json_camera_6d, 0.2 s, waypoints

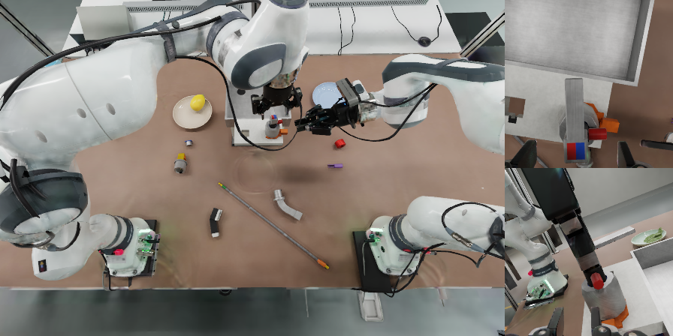R 158 -142 706, -95 23 19, -5 -77 64, 24. L 71 -169 669, 3 31 95, 98 -18 2, 69. Camera 937, -1 -35 -94
{"right": {"position": [0.158, -0.142, 0.706], "rotation": [-0.293, -0.597, -0.747, -0.053, -0.770, 0.636], "gripper": 0.024}, "left": {"position": [0.071, -0.169, 0.669], "rotation": [-0.180, -0.934, 0.307, 0.983, -0.181, 0.024], "gripper": 0.069}}

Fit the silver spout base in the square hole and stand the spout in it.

{"right": {"position": [0.158, -0.142, 0.706], "rotation": [-0.292, -0.596, -0.748, -0.053, -0.771, 0.635], "gripper": 0.052}, "left": {"position": [0.047, -0.167, 0.636], "rotation": [-0.111, -0.905, 0.410, 0.989, -0.140, -0.042], "gripper": 0.072}}
